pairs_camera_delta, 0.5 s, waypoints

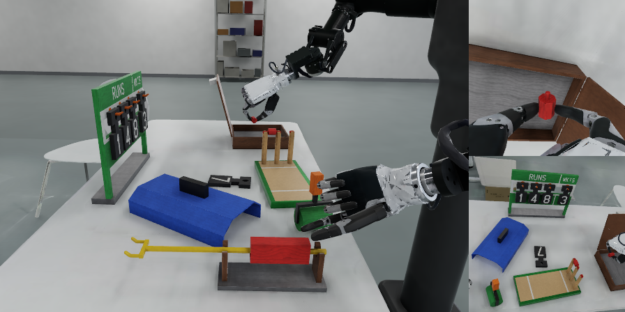R 60 -113 1082, -22 85 47, -94 -6 -34, 14, tips -1 108 196, -2 157 203, -11 117 143, -31 122 144, -48 130 145. L 117 112 517, -83 55 -4, 1 7 100, 69, tips 25 85 198, 27 179 208, 31 119 145, 49 121 142, 66 128 140. Camera 370, 1 -93 -36

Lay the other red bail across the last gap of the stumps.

R: position x=+31 y=-13 z=-80 rotation rx=+5.7 ry=-28.1 rz=-14.9 grip=-9 thumb thumb_x=+0 thumb_y=-1 thumb_z=+0 index index_x=+0 index_y=+1 index_z=+0 ring ring_x=+0 ring_y=+0 ring_z=+0 | L: position x=+0 y=+0 z=+0 grip=+2 thumb thumb_x=+0 thumb_y=+0 thumb_z=+0 index index_x=+0 index_y=+0 index_z=+0 little little_x=+0 little_y=+0 little_z=+0
